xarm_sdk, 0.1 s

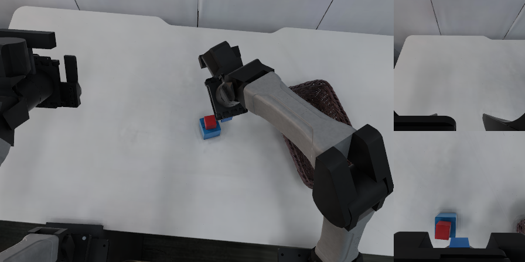R 348 -70 121, 32 10 -94, 33 -94 1, 26. L 331 301 252, 72 0 -70, -1 -100 -1, 74. Camera 21 1 877, 35 0 -94, 5 -100 2
right.set_servo_cartesian([348.0, -70.4, 121.4, 179.5, -19.4, 19.7])
right.set_gripper_position(294)
left.set_servo_cartesian([331.3, 301.2, 252.1, -178.9, -45.8, -1.3])
left.set_gripper_position(850)

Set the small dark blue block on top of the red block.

right.set_servo_cartesian([347.7, -56.8, 122.4, 179.7, -19.0, 18.5])
right.set_gripper_position(0)
left.set_servo_cartesian([331.3, 301.5, 251.9, -178.8, -45.7, -1.3])
